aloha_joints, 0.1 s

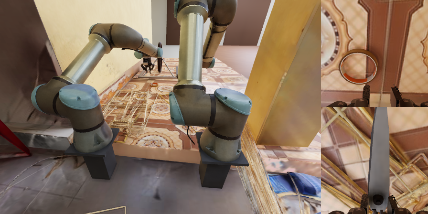R joints 88 -54 100 -156 -95 12, 706 -179 127, 33 -9 -94, 25 97 0, 26. L joints 75 -30 49 -130 -85 -13, 933 167 163, 36 0 -93, 1 100 0, 28. Camera -411 -57 531, 87 7 -50, 8 -100 0
[1.307, -0.529, 0.855, -2.265, -1.486, -0.232, 0.32, 1.533, -0.943, 1.749, -2.724, -1.653, 0.213, 0.29]

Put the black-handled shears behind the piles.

[1.307, -0.529, 0.855, -2.265, -1.486, -0.232, 0.32, 1.484, -0.825, 1.534, -2.635, -1.598, 0.060, 0.00]
